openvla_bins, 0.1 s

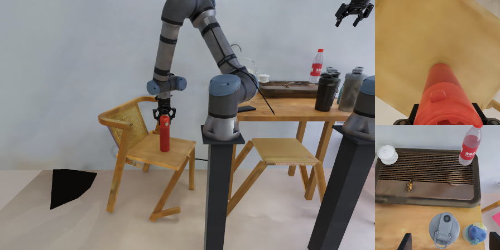R 794 -497 1079, -1 62 79, 100 -2 3, 88. L -143 -9 1339, -2 93 37, 96 -8 25, 63. Camera 384, 0 -92 -40

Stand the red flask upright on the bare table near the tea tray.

128 128 128 128 128 128 255 137 117 121 128 128 128 68
